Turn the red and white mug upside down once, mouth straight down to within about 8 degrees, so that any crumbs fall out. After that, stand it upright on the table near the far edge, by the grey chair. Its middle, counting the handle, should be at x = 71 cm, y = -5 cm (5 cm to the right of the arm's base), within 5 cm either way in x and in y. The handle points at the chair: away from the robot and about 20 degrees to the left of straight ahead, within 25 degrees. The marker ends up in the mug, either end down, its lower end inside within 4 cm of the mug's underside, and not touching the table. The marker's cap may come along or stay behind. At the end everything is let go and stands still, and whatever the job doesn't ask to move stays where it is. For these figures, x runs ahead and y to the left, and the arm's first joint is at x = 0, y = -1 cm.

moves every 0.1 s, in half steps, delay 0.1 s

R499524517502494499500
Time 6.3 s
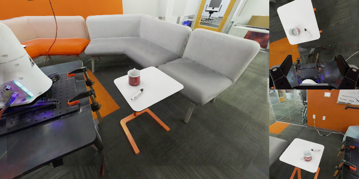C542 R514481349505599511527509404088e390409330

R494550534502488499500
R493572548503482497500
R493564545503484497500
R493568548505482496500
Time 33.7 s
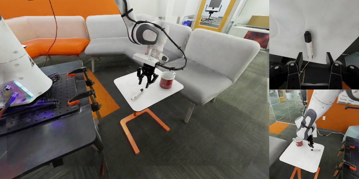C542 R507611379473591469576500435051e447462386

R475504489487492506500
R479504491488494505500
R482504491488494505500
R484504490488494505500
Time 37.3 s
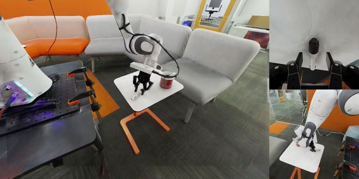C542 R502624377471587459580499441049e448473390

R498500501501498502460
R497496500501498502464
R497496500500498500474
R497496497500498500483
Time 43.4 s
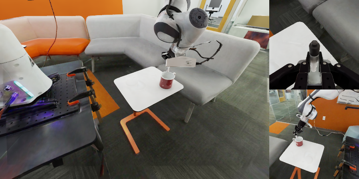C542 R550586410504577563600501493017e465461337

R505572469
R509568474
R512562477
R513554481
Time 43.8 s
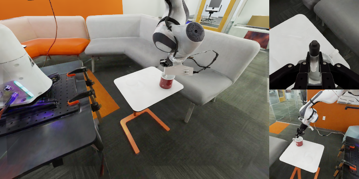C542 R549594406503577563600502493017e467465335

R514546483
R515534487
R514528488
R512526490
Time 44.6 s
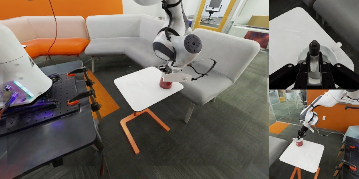C542 R549602403503577564600501493017e469472334

R511524488
R511518491
R512514492
R510510494
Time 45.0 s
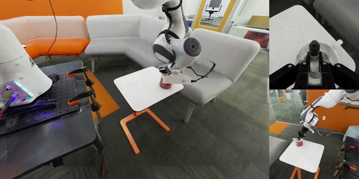C542 R550604403504577564600501493017e469473334

R509510492
R508510494
R506510495
R505510496
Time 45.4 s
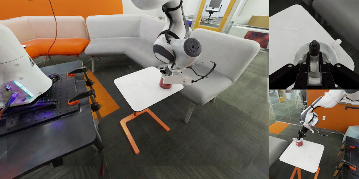C542 R550604402504577564600501492017e469473334

R503506497
hold
hold
hold
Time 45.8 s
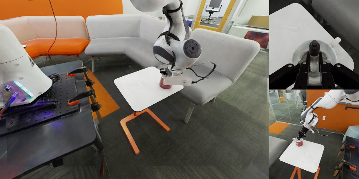C542 R551605402505577563600500492017e469474333

hold
hold
hold
R498500501500500500516
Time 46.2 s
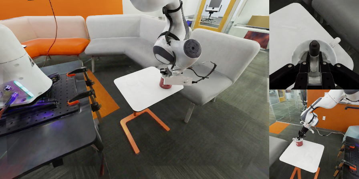C542 R551605402505577563600500492017e469474333

R498500501500500500516
R498500501500500500516
R497500500500500500507
hold
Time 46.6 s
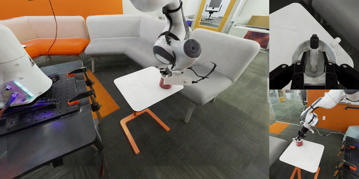C542 R551605402505577563600500492033e469474333

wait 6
R497454487
R497408471
R494364458
R489334449
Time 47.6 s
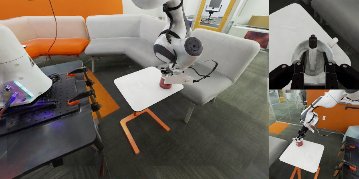C542 R552602400506578563600498492033e468471333

R478364461
R471410475501500507500
R467456491501502510500
R470484502502502509500
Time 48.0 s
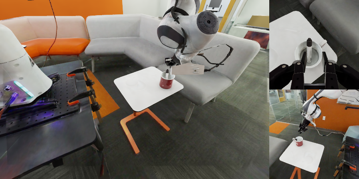C542 R553584394507578562600496493033e464458330

R477492504502502509500
R485490504504502507500
R493486504502502506500
R497484500
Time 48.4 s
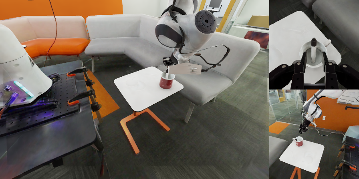C542 R550584395505578562600500493033e463457330

R499486498
R499492498
hold
hold
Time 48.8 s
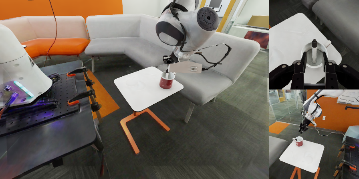C542 R550582395505578563600500492033e463455330

hold
hold
hold
R503502500
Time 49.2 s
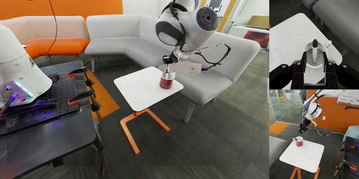C542 R550582395504578563600501492033e463455329

R503502500
R503502500
R503502500
R503502500
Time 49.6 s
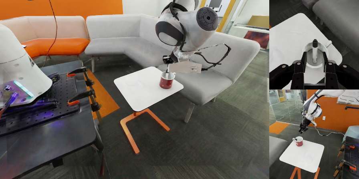C542 R550582395504578563600501492033e463455329

R503502500
R503502500
R503502500
R503502500
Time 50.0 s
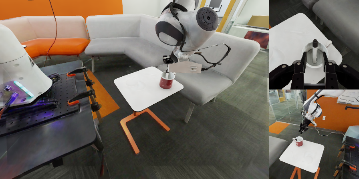C542 R550582395504578563600501492033e463455329

R503502500
R503502500
R503502500
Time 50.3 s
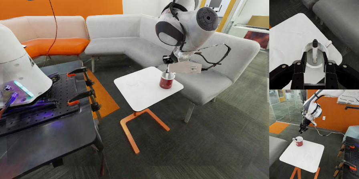C542 R550582395504578563600501492033e463455329

R503502500
done
